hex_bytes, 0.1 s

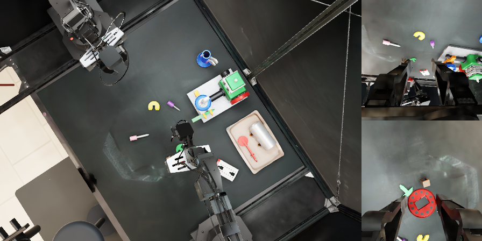R -1 940 -104, -30 95 -10, -91 -32 -28, 45. L -195 858 202, 39 81 -43, 72 1 69, 32. Camera 1059, 0 100 4, 100 0 0

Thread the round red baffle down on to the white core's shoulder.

7C67E47938647C4624FFF800800800800800800813
